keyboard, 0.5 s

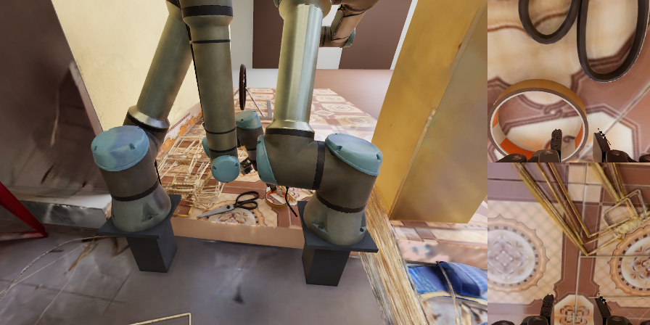R 276 189 1153, 3 94 33, -100 0 9, 35. L 108 483 658, 32 93 16, -43 0 90, 28. Camera 531, 0 50 87, 100 0 0

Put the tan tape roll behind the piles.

L> d1 f19 w6
